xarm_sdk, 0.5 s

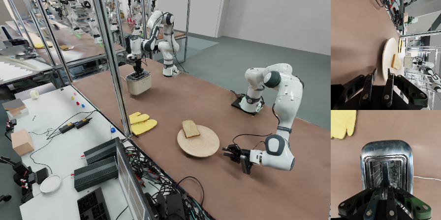R 535 -418 215, 0 0 -100, 11 -99 0, 11. L 653 635 73, 10 -89 -45, 4 -45 89, 34. Camera 1385 832 925, -55 -56 -61, -71 70 0
right.set_servo_cartesian([535.3, -417.8, 214.8, -179.8, 0.1, 6.5])
right.set_gripper_position(107)
left.set_servo_cartesian([653.0, 634.9, 73.2, 116.6, -0.6, 6.0])
left.set_gripper_position(343)

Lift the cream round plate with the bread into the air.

right.set_gripper_position(0)
left.set_servo_cartesian([651.8, 635.7, 72.1, 117.1, 0.2, 5.9])
left.set_gripper_position(338)
